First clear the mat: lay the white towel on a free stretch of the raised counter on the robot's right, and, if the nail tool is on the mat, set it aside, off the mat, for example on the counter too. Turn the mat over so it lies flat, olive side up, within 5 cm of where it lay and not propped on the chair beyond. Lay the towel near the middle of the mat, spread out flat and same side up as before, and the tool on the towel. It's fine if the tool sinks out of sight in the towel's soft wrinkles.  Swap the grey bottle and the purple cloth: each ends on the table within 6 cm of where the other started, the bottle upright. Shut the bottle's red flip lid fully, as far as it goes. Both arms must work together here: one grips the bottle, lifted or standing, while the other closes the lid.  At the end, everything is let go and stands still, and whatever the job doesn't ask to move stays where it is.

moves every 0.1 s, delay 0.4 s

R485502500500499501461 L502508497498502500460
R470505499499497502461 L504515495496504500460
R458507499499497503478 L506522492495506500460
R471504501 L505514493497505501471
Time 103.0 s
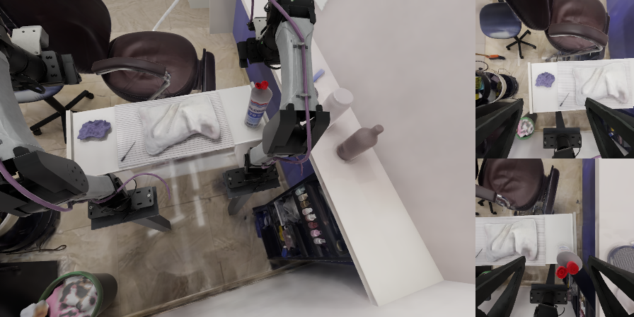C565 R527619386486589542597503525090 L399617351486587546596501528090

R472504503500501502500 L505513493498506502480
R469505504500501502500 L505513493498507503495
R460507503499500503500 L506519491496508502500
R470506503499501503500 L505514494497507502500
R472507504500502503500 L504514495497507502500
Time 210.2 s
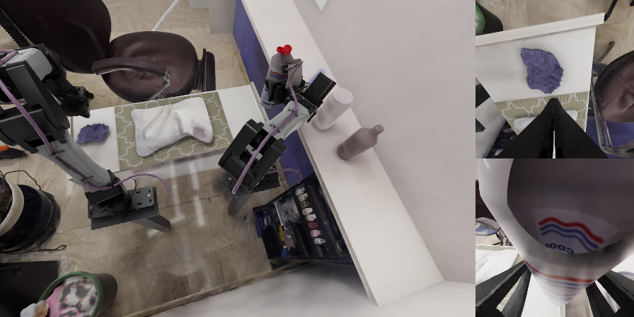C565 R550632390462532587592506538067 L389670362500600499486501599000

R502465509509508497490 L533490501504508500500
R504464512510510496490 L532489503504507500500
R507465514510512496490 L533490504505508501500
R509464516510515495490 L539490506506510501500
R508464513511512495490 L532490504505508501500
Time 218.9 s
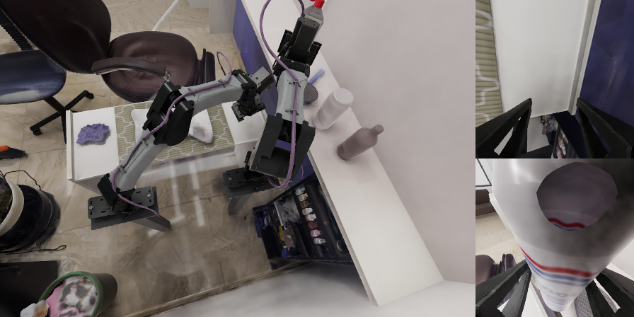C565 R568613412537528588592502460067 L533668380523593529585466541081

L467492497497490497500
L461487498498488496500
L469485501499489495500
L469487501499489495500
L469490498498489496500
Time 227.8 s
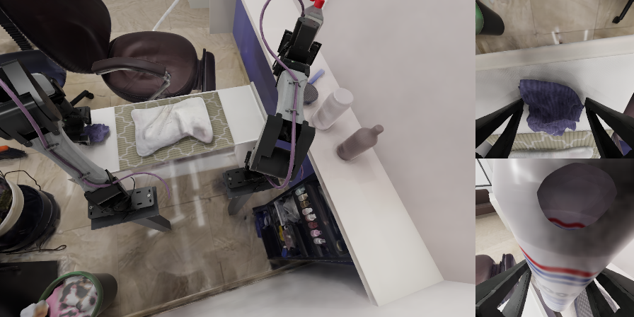C565 R568613412537529588592502461067 L378692354500600496479504598089

L501502499
hold
hold
hold
hold
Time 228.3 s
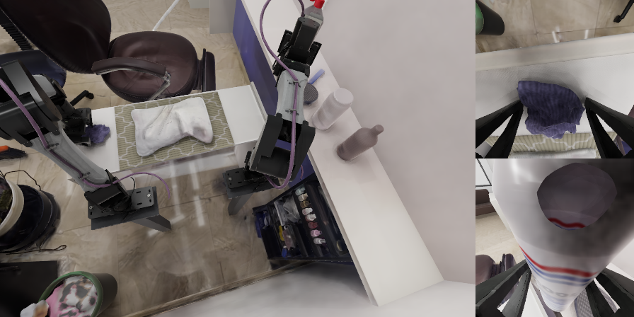C565 R568613412537529588592502461067 L379693353500600496480504598089

L500499500500499500460
L500499500500499500460
L500499500500499500460
L500499500500499500460
L500499500500499500460
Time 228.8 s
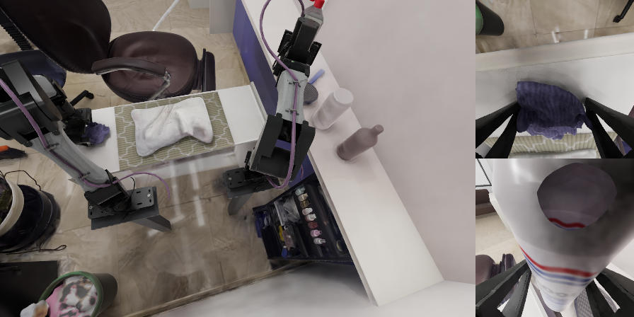C565 R568613412537529588592502461067 L379693354500600496480504598072

L500499500499499500469
L500499500499500500470
L500499500500500500470
hold
hold
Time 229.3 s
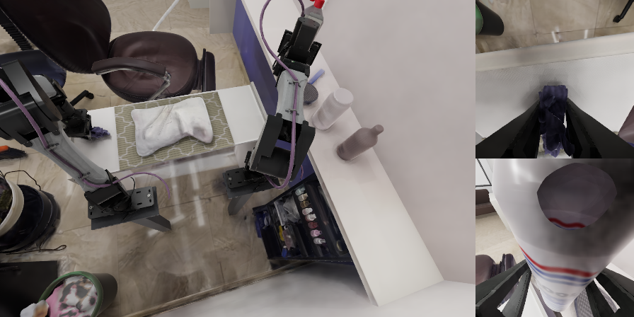C565 R568613412537529588592502461067 L379693354500600496480504598031

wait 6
L501487501
L502474501
L503462502
L503454504
L505453502
L507456499
L508471497
L508483497
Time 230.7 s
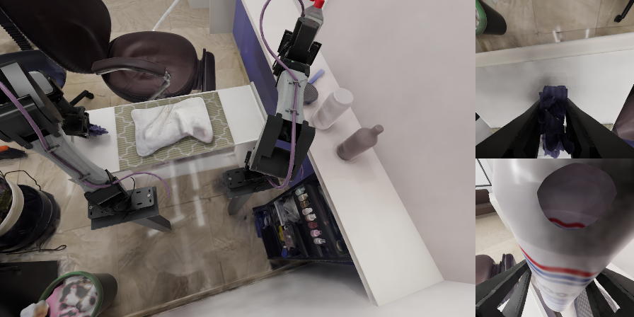C565 R568613412537529588592502461067 L379685354500600496479504598031

L506492497
L504495499
L503495501
L502495502
L501495503
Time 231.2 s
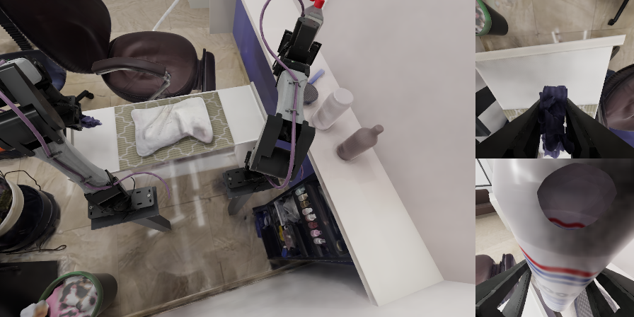C565 R568613412537529588592502461067 L380675353501600496479505598031

L500496502
L500498501
hold
hold
hold
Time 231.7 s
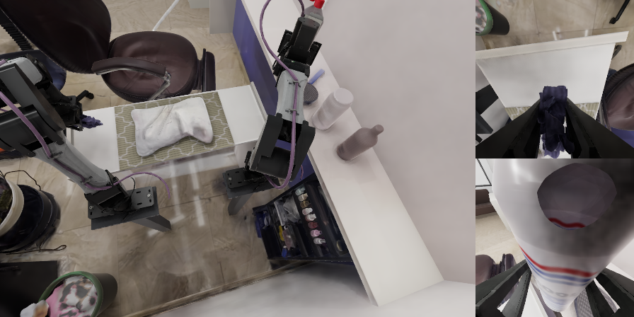C565 R568613412537529588592502461067 L380674353500600496479504598031

hold
hold
hold
hold
hold
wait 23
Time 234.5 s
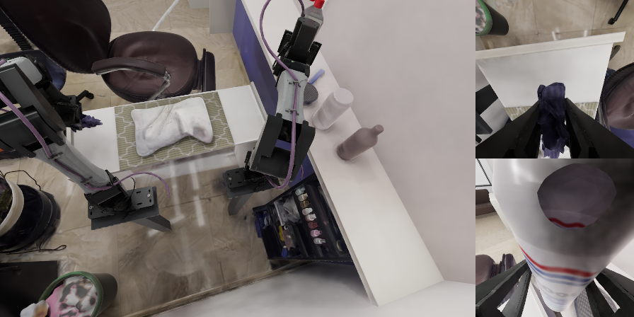C565 R568613412537529588592502461067 L380674353500600496479504598030

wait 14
L513494504501503500490
L526488508502507500490
L538482511503510500490
L530488505501506499490
L530491501500506498490
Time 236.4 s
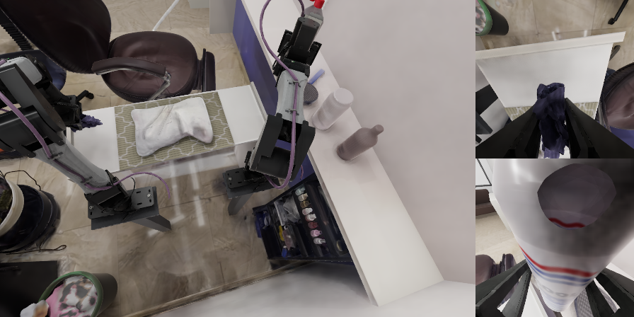C565 R568613412537529588592502461067 L381674354500600496480503598029

L533493501499506497490
L539490503500508497490
L531492502500506497490
L531494502500506497490
L533495503500506498490
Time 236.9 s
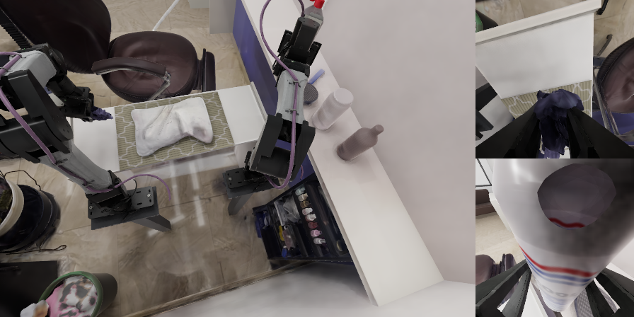C565 R568613412537529588592502461067 L393667359498600502492498600029

L540494506501509498490
L531496504501507498490
L529497504501506498490
L531499505501506499490
L539499508502508499490
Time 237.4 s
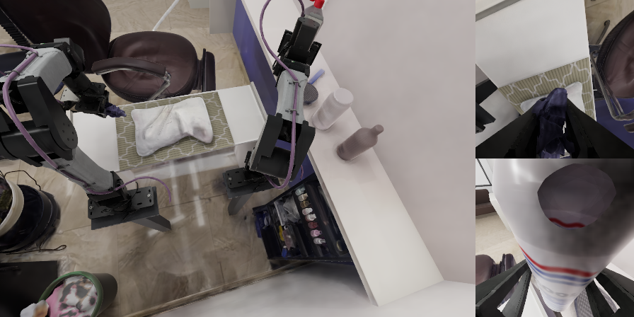C565 R568613412537529588592502461067 L408663363499600506506494600029

L530499507502506499490
L528499509502505499490
L530499511503506499490
L538498514504508499490
L529498513504506499490
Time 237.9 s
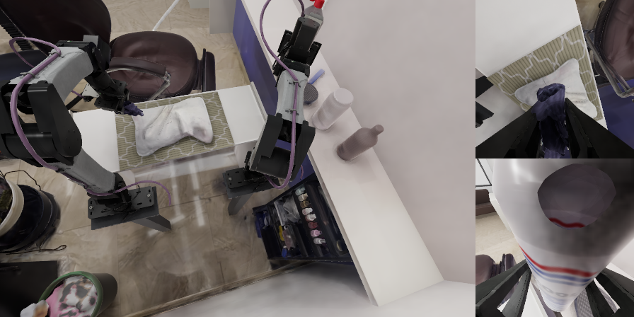C565 R568613412537529588592502461067 L423662366502600508519492598029

L528498515504506499490
L530499517504506499490
L538499519504509500490
L530502515502506500490
L529504515502506500490
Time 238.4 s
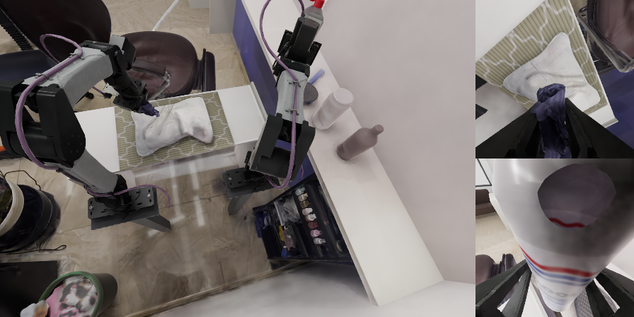C565 R568613412537529588592502461067 L435660368503599512529488595029

L530504515502506500490
L538504516503508500490
L530504513503507501490
L529504513503506501490
L530505515503506501490
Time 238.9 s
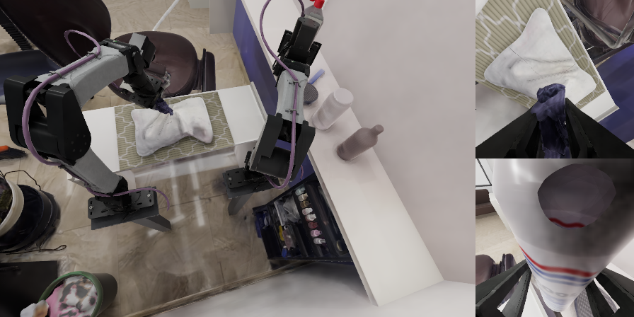C565 R568613412537529588592502461067 L448659371506599515539484591029

L538505517504508501490
L530506514503506501490
L530506513503506501490
L532506514503506501490
L539507516504508501490
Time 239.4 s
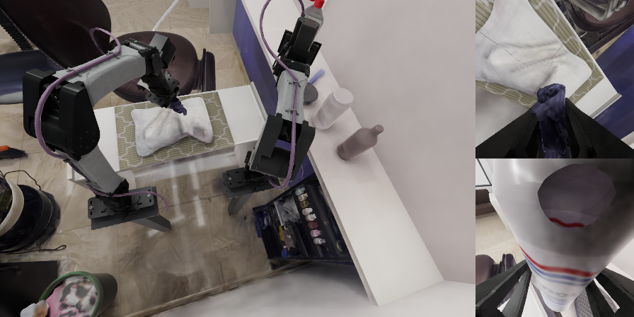C565 R568613412537529588592502461067 L463659374509598518550480584029

L530507513503506501490
L531508511503506501490
L532508512503506501490
L540509515504508501490
L531509512503506501490
